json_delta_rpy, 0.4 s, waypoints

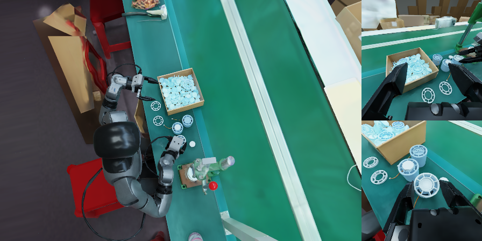R 234 52 66, 50 64 -59, 78 -62 -1, 51. L 163 286 176, 91 -34 -25, -35 -94 0, 80. Camera 188 -177 1196, 6 28 -96, 98 -20 0

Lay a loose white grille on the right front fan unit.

{"right": {"position": {"x": -0.7, "y": -0.6, "z": -4.9}, "rotation": {"roll": -0.4, "pitch": 0.2, "yaw": 0.0}, "grip": 0.86}, "left": {"position": {"x": 0.0, "y": -0.1, "z": 0.1}}}
